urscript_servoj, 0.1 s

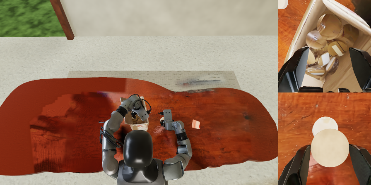R joints -48 -33 5 3 87 74 -53, 344 -164 76, 54 0 -84, 1 -100 0, 49. L joints -117 27 -105 49 -32 -20 -81, 344 18 173, -3 -12 -99, -61 79 -8, 56. Camera -127 -7 1117, 57 2 -82, 2 -100 -2
servoj([-0.8324, -0.5844, 0.0923, 0.0610, 1.5249, 1.2957, -0.9281]) # right
rq_move(102) # right
servoj([-2.0391, 0.4675, -1.8397, 0.8617, -0.5668, -0.3505, -1.4112]) # left
rq_move(80) # left

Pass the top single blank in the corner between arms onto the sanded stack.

servoj([-0.8557, -0.5799, 0.1368, 0.1130, 1.4358, 1.2531, -0.8344]) # right
rq_move(121) # right
servoj([-1.9808, 0.4346, -1.8260, 0.9475, -0.5814, -0.4146, -1.4294]) # left
rq_move(84) # left
